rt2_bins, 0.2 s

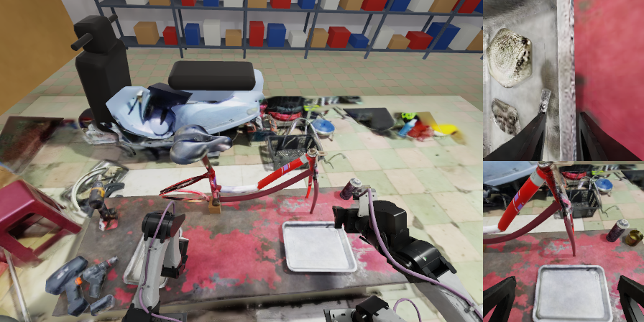R 277 -299 498, 83 -3 -56, -2 -100 3, 90. L 284 378 31, 46 38 -80, -14 -86 -48, 29. Camera -44 80 1101, 66 -4 -75, -3 -100 3

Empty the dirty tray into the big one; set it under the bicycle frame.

0 128 128 128 128 128 128 0 128 128 128 127 129 128 255
